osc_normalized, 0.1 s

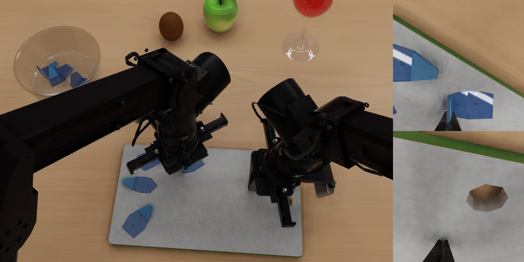R 277 -60 24, 1 37 -93, -99 -11 -5, 0. L 312 61 32, -2 2 -100, 50 -87 -3, 1. Camera 3 2 722, 48 4 -88, 2 -100 -4

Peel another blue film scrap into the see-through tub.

[0.000, 0.000, 0.000, 0.000, 0.000, 0.000, 1.00, 0.013, -0.016, 0.051, -0.006, -0.002, 0.000, 1.00]
